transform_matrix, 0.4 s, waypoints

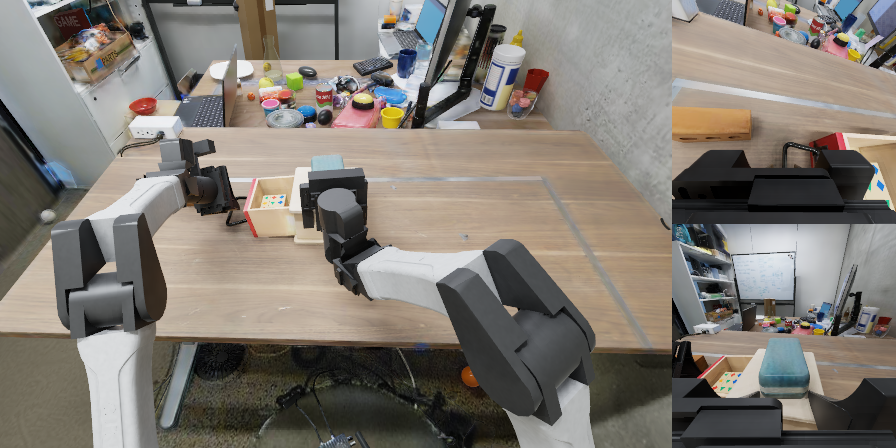R 545 48 119, 99 13 -11, 13 -99 0, 73. L 614 298 34, 73 -18 -66, 1 -96 27, 32. Camera 13 24 621, 69 2 -73, 2 -100 -1
right matrix: 0.110 0.127 0.986 0.545 0.010 -0.992 0.127 0.048 0.994 -0.005 -0.111 0.119; gripper: 0.073
left matrix: 0.687 0.008 0.727 0.614 0.201 -0.963 -0.180 0.298 0.699 0.270 -0.663 0.034; gripper: 0.032

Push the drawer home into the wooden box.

right matrix: 0.138 0.128 0.982 0.540 0.021 -0.992 0.126 0.048 0.990 0.003 -0.139 0.116; gripper: 0.074
left matrix: 0.693 0.012 0.721 0.614 0.209 -0.960 -0.185 0.296 0.691 0.278 -0.668 0.032; gripper: 0.031
